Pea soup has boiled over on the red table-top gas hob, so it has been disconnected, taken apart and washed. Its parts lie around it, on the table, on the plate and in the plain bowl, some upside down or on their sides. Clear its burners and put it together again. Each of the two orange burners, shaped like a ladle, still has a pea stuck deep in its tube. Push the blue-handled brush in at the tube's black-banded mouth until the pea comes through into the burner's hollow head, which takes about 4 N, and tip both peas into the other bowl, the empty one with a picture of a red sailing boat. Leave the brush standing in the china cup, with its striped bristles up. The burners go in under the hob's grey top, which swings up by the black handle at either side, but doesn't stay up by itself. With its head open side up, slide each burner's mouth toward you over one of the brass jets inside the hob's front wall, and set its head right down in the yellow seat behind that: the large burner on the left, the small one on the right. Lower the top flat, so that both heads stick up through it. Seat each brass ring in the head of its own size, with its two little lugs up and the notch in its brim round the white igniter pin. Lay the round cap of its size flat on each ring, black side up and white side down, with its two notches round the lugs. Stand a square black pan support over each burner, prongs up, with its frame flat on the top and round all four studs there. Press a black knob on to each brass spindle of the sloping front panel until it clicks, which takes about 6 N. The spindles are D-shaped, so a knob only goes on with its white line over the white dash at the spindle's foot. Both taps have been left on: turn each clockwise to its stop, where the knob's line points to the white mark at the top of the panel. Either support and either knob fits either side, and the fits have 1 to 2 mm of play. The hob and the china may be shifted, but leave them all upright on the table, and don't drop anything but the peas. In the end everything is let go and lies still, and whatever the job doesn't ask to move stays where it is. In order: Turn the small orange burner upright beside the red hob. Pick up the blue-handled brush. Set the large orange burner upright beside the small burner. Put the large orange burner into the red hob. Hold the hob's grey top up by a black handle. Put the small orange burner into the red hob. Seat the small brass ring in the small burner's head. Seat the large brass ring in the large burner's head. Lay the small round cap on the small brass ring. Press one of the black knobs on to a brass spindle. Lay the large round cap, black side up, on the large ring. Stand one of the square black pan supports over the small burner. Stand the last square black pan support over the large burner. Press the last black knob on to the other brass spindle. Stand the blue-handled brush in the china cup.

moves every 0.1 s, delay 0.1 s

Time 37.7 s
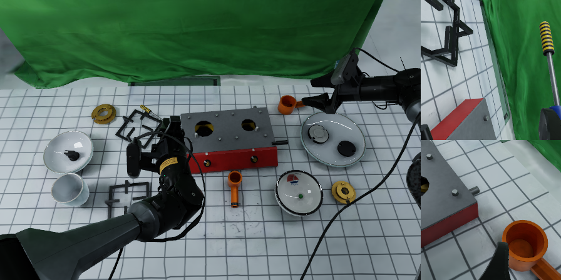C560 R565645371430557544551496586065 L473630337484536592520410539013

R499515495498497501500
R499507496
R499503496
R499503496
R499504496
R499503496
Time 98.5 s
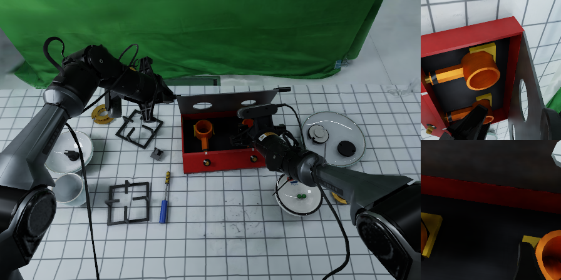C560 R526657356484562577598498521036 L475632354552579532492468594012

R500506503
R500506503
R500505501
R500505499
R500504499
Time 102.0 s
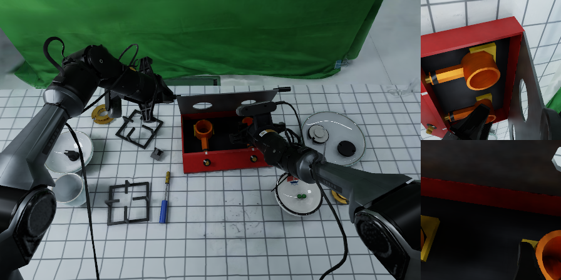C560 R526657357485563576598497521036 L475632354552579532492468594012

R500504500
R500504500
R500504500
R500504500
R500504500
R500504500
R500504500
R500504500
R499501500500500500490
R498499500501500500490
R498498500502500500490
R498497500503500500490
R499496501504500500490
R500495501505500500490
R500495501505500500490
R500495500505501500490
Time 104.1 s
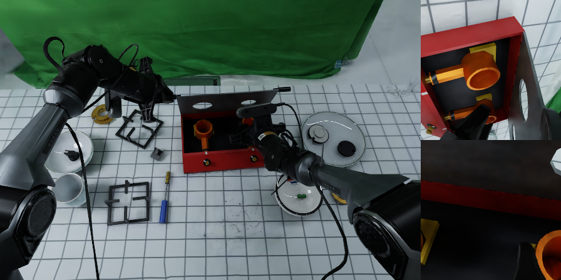C560 R526657357485559579598496521036 L475632354552579532492468594012

R501498495
R500499495
R500499496
R500499496
R500499496
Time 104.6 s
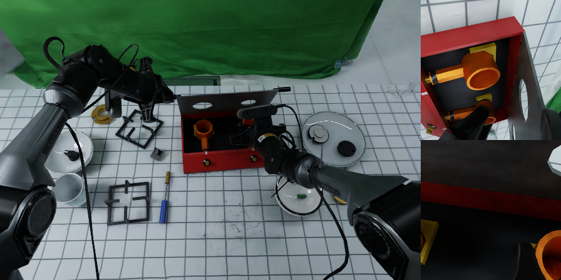C560 R527657357486558580598496520036 L475632354552579532492468594012

R500499496
R500499498
hold
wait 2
R501499500498499500490
R501500500497500500490
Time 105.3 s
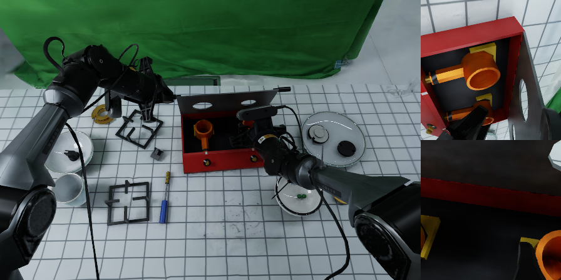C560 R526657355485559580598496521036 L475632354552579532492468594012

R501501500497500500490
R502500502497500500490
R502501503497501501490
R502502503496501500490
R502503503496501501490
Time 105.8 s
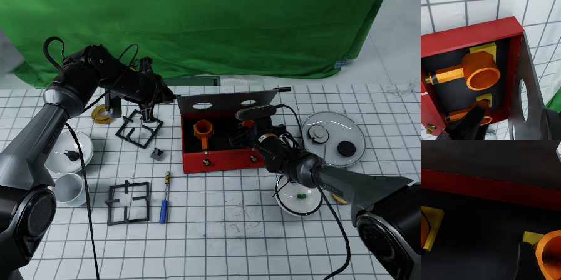C560 R526657355485562577597496523036 L475632354552579532492468594012

R502504503496501501490
R502504504495501501490
R501505504495501500490
R501505504495501500490
R501506505496501500490
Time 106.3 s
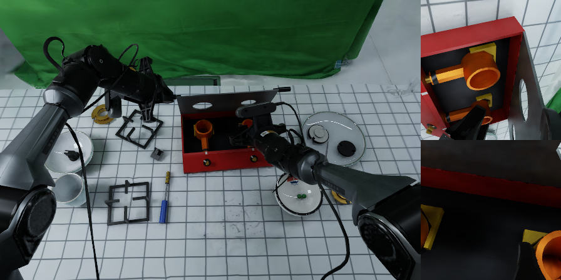C560 R526657355485566574597497523036 L475632354552579532492468594012

R501505505
R501505505
R500505506
R500505507
R500505506
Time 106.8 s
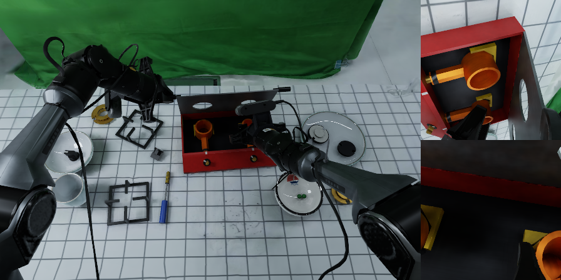C560 R526657356485567573597497523036 L475632354552579532492468594012

R501505501
R500505499
R500505498
R500505498
R500505498
R500504498
R500504498
R500504499
R500504499
R500503499
R500503499
R500503499
R500503499
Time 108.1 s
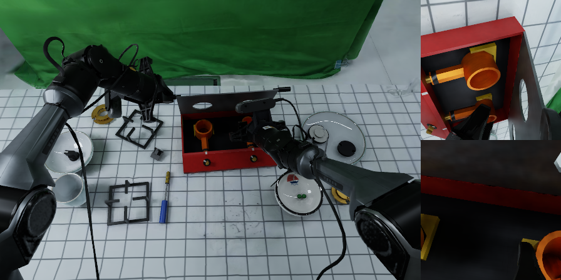C560 R526658357485567573598497522036 L475632354552579532492468594012

R500503499
R501503499
R500503499
R500503499
R500503499
R501500499500500500507
R500497500
R500496499
R500495499
R500495498
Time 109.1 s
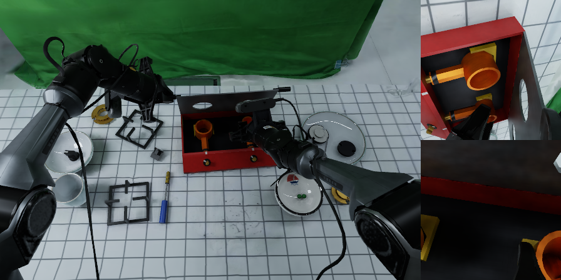C560 R526658357486567573598497522036 L475632354552579532492468594012

R500495497
R501496496
R501496494
R501496494
R502496495
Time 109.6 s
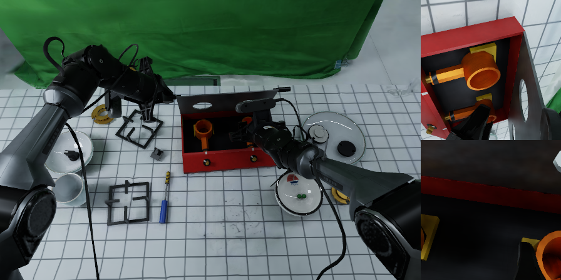C560 R526658357486567573598498521036 L475632354552579532492468594012

R501497496
R501499497500498499500
R501500497
R500501497
R500502498
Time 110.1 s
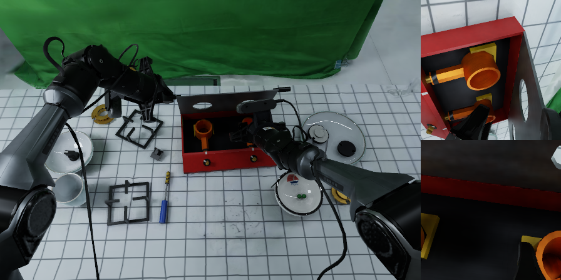C560 R526658357486567573598499521036 L475632354552579532492468594012

R501502498
R501502498
R501502499
R501502500
R501502502
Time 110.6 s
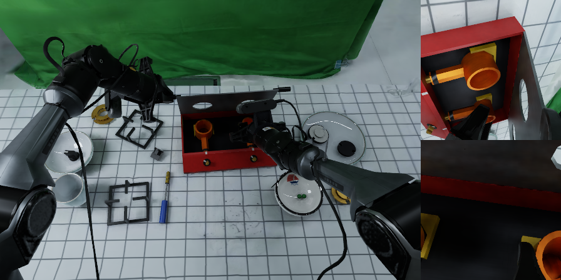C560 R526658357485567573598499521036 L475632354552579532492468594012

R500502501
R500502501
hold
hold
hold
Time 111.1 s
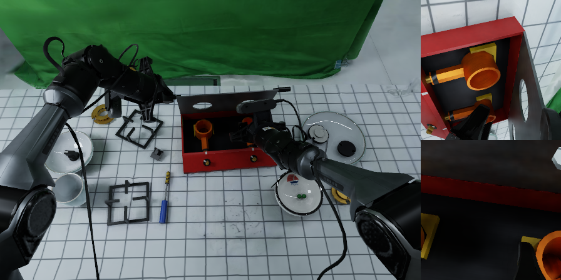C560 R526658357485567573598499521036 L475632354552579532492468594012

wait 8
R500499501
R500496501501499499500
R500496500
R500496500
R500496499
R500496497
R500496496
R500496494
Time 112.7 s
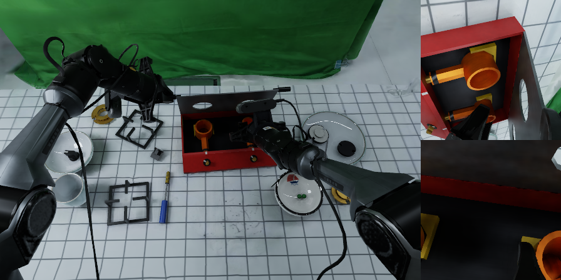C560 R526658357485567573598499521036 L475632354552579532492468594012

R500497495
R501497495
R500497496
R500497496
R500496496
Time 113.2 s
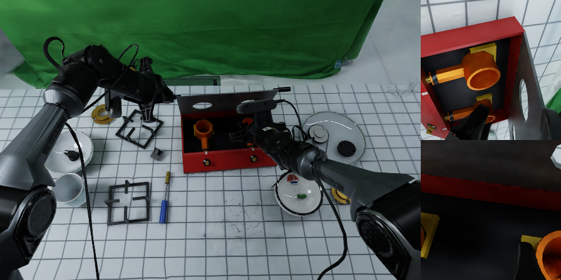C560 R527658357485567573598499521036 L475632354552579532492468594012

R500497496
R500495497
R499494499
R499494500
R500494501
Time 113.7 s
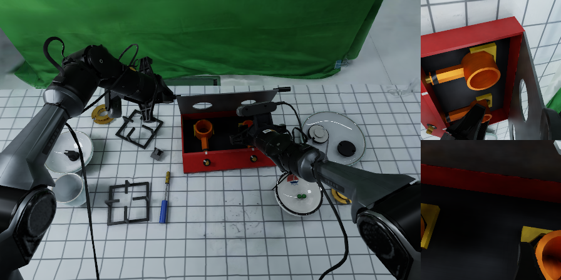C560 R527659355485568572598498521036 L475632354552579532492468594012

R500495501
R500495501
R500495501
R500498502500500500500
R499500502
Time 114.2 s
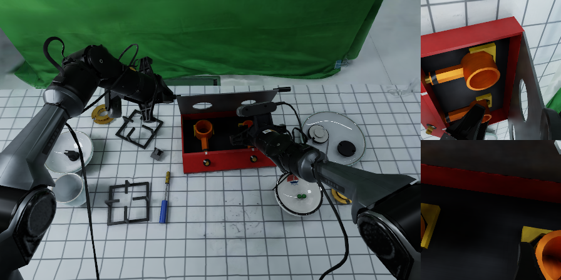C560 R527659355485568572598498522036 L475632354552579532492468594012

R499500504
R500500505
R500500506
R500500508
R499500507
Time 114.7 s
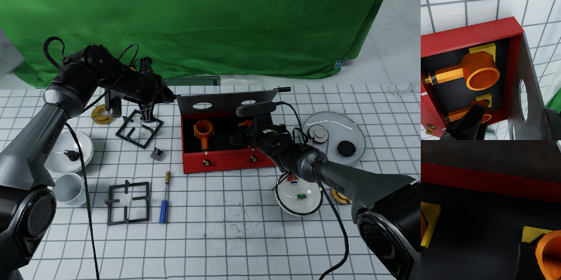C560 R526659355485568572597497523036 L475632354552579532492468594012

R499500507
R499500507
R499500507
R499500507
R499500507
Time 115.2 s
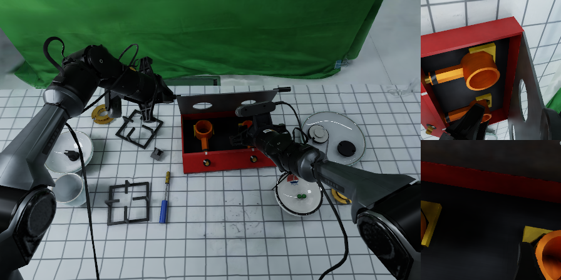C560 R526659355485568572597497523036 L475632354552579532492468594012

R499500505
R499500503
hold
hold
hold
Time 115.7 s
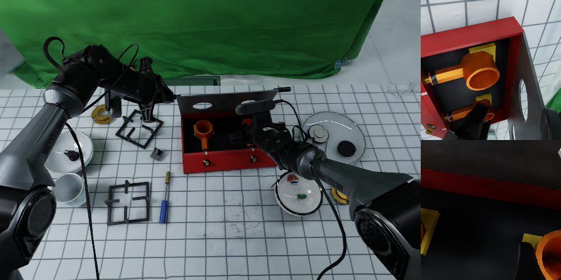C560 R526659356485568572597497523036 L475632354552579532492468594012

R499500500500500500518
R499500500500500500518
R500499500500500500510
R501497500
R501489494
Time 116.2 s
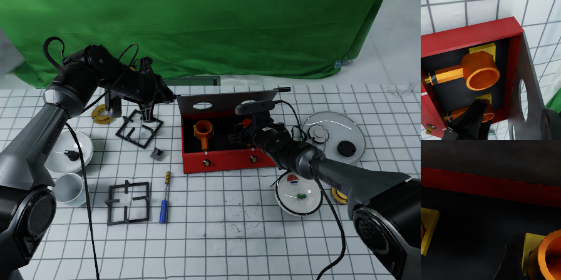C560 R526660356485568572597498522053 L475632354552579532492468594012

R501482488
R503474483
R504470481500499500500
R504471481
R505474482
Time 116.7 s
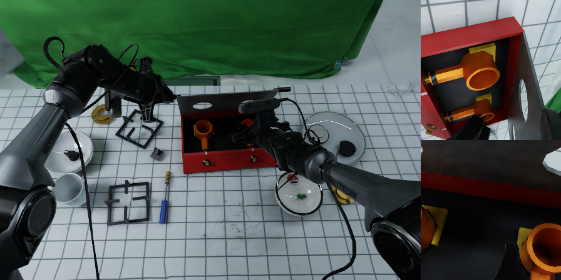C560 R528651352485568572597498522053 L475632354552579532492468594012

R504483487
R503491492
R502497496
R502498497
R502498497
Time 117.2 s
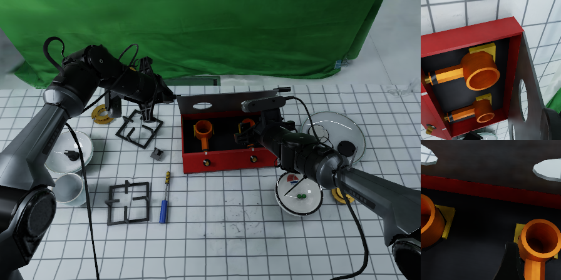C560 R528647349484567572597498523053 L475632354552579532492468594012

R502498498
R501498499
hold
hold
hold
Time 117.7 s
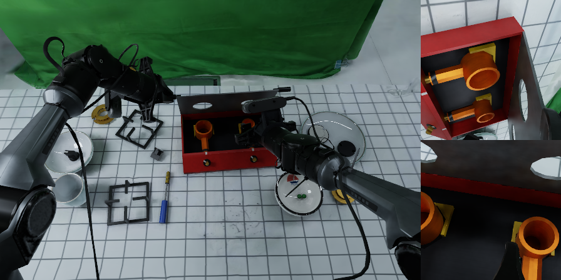C560 R528646349485567572597498523053 L475632354552579532492468594012

hold
R515493502502499500522 L502505487498500500490
R530487503503498500522 L504510475497501500490
R549482498503496500511 L504519465495501499490
R560481493502495501500 L504526462495501499490
R563486481499494499500 L504533464494501499490
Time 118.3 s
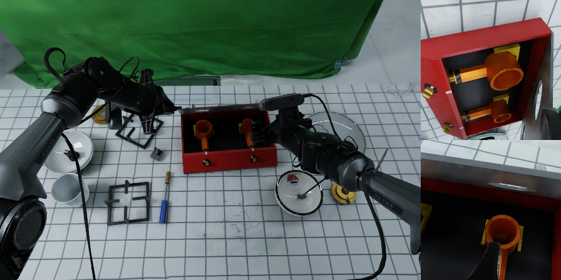C560 R542641348484565574597497524075 L476636344552581527492473596012

R561491472497493498500 L504538467494501499490
R556500461492494497500 L504542473494501499490
R553506455490495496500 L503545477494501499490
R549511449487497496500 L503539485495501500490
R547515445485498496500 L502534489495501500490
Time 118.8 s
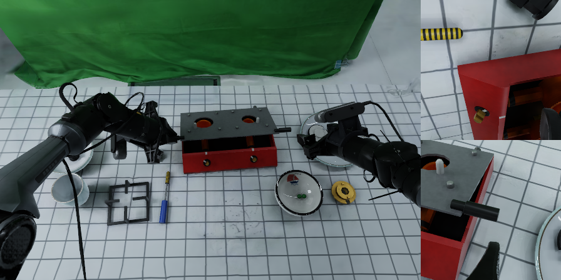C560 R567639334482571568595495530075 L477650334553582522492480598012

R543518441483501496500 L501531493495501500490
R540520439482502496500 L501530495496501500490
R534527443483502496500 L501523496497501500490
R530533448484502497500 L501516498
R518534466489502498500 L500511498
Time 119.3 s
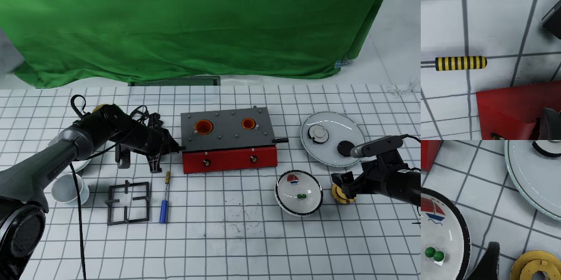C560 R583648310488585551595496530075 L477658332553583518492484598012

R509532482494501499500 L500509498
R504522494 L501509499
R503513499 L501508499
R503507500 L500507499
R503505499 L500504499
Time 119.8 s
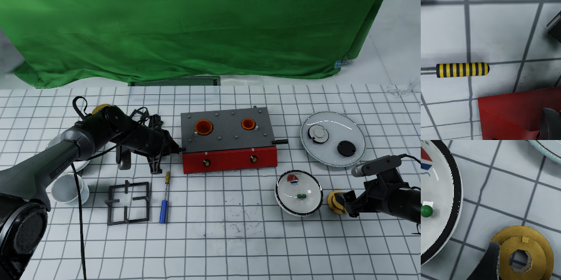C560 R584654306489587548595496530075 L477659332553583517492485598012

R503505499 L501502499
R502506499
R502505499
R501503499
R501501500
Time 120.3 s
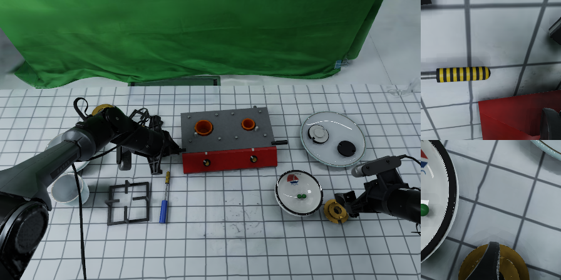C560 R585656306489588547596497529075 L477660332553583517492485598012

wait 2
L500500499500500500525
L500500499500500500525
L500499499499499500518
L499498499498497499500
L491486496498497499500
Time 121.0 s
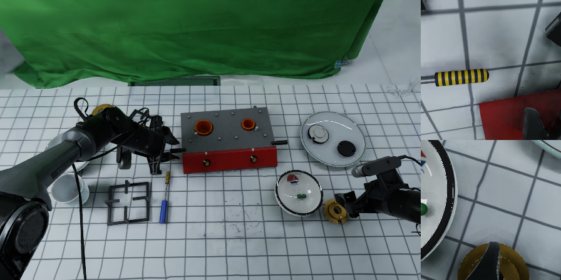C560 R585656306489588546596497529075 L477660332553583517495483598036

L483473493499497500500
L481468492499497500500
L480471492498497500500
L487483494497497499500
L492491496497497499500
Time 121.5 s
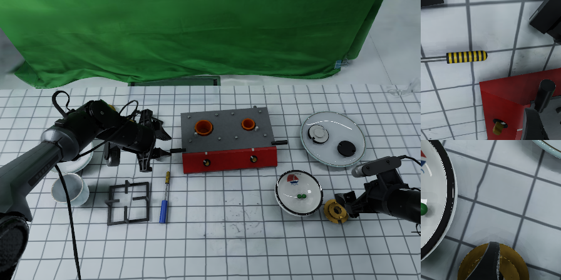C560 R585656306489588546596497529075 L472650330553583518495482598036

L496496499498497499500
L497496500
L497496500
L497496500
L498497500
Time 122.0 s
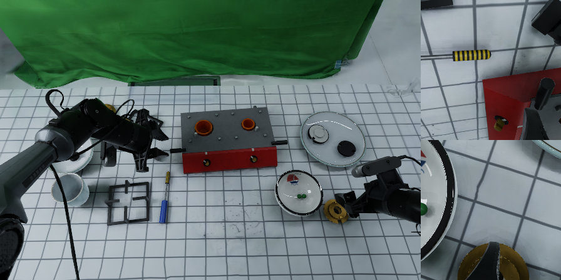C560 R585656306489588546596497529075 L471649329553583518493483598036

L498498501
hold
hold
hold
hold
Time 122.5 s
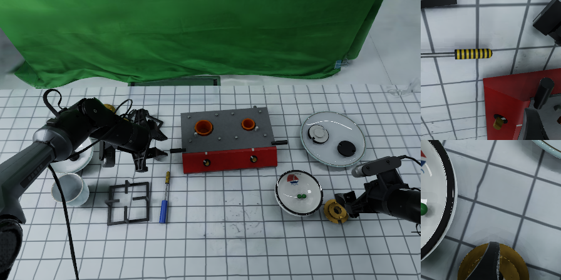C560 R585656306489588546596497529075 L471649329553583518492484598036

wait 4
R491499486500495500500 L495500506505506503540
R482499472500491500500 L489501513510512506540
R478500465500489500500 L480501522516521511537
R478501465500489500500 L474503527520527515517
R484501477500492501500 L469505529522531518506
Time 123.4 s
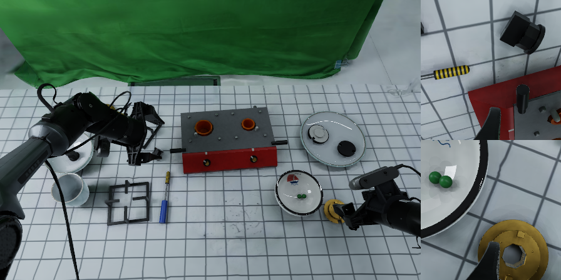C560 R581656297486588546593496537075 L466648336549584522511469594087

R490500488500495501500 L468505529522532519500
R494499495 L467505528521532520500
R495499496 L466504528520532520500
R496499496 L465503528520532522500
R496499496 L464503528519532522500
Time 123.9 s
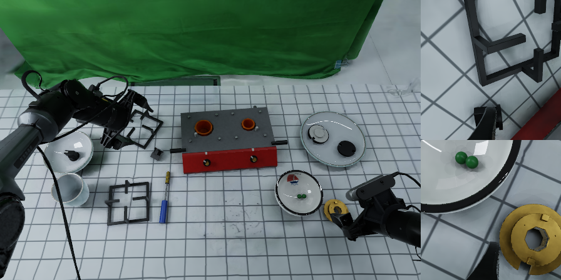C560 R579656295484588545591496540075 L452648347538588527559454567088

R496500497 L462503527518532524500
R497500498 L461502527517532524500
L460502525516532525500
L460502524515532526500
L459503523514532526500
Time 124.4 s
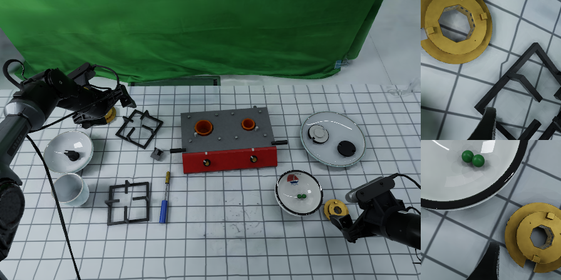C560 R578656294483588545591496541075 L436647357523591534592468522088

L458503522513532527500
L460510520511529525500
L464516518509526523500
L477524513506517516500
L488529508504510509500
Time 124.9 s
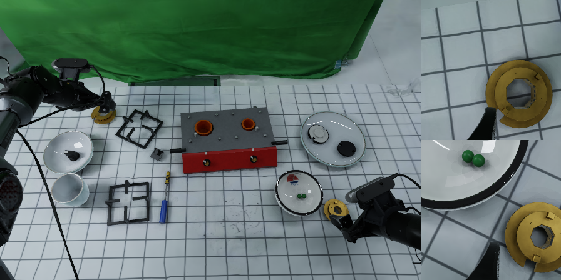C560 R578656294483588545591496541075 L420651364509591540598498482088

L496522505502504503500
L500515502
L502509501
L502506501
L502506501
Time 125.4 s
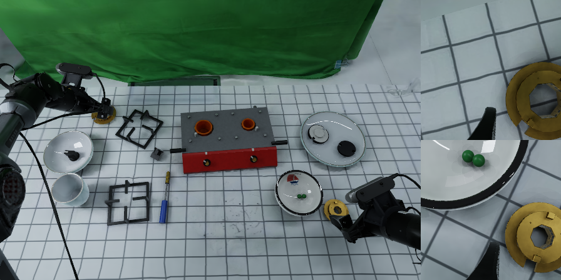C560 R578656294483588545591496541075 L419655365508591541598502478088

L502506500
L501504499
L501502499
hold
hold
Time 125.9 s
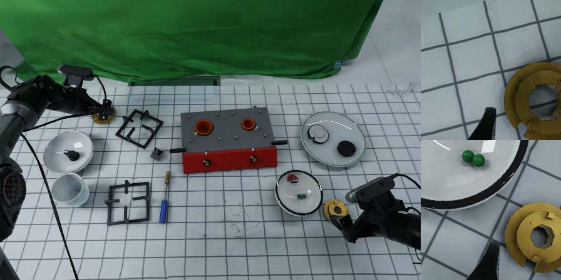C560 R578656294483588545591496541075 L419657365508591541598501478088

hold
R498511504
R495522508499500499500
R495527510
R499526510
R501517506
R502510503
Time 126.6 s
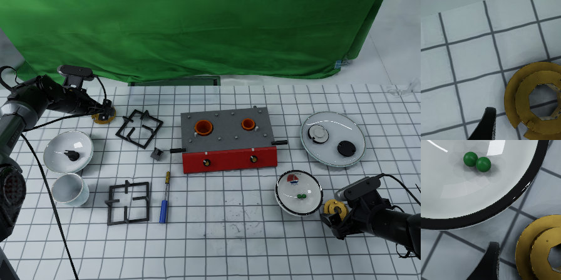C560 R576663297483588545591497540075 L419657365508591541598501478088

R502506501
R502505499
R503504499
R503504499
R502504499
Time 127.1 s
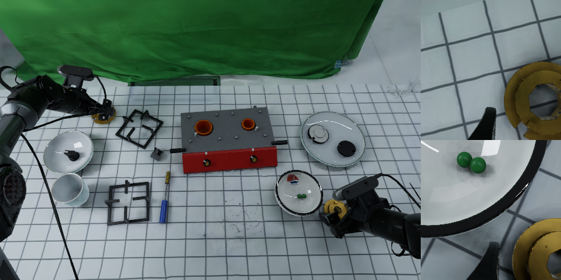C560 R576664298484588545591496540075 L419657365508591541598501478088

R502502499
hold
hold
hold
R500500500500500500460
